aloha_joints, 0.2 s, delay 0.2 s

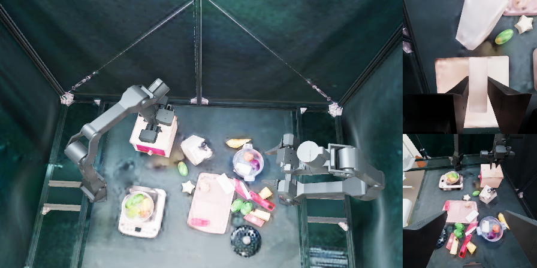R joints 2 42 86 -83 2 2, 23 -239 345, 12 76 -64, 99 -17 -1, 86. L joints 40 99 89 -73 13 62, 232 124 154, -6 -25 -97, -97 24 0, 19. Camera -272 -47 1349, 37 1 -93, 2 -100 -1
[0.702, 1.732, 1.560, -1.275, 0.229, 1.080, 0.22, 0.033, 0.727, 1.493, -1.456, 0.033, 0.043, 1.00]

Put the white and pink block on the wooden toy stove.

[0.813, 1.791, 1.547, -1.223, 0.238, 1.168, 0.08, 0.033, 0.727, 1.493, -1.456, 0.033, 0.043, 1.00]
